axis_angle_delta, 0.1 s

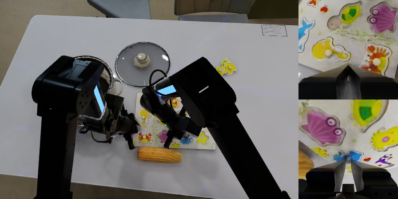R 277 -87 21, -21 -49 -85, 88 -46 5, 10. L 315 85 20, 22 -46 -86, -96 -25 -12, 0. Camera -1 0 850, 46 5 -89, -1 -100 -6

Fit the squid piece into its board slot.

right position: 0.0 0.6 -0.4; rotation: 0.90 0.23 -0.36 2.7; gripper: 0.0
left position: -1.1 1.1 -1.0; rotation: 0.79 0.57 0.23 4.3
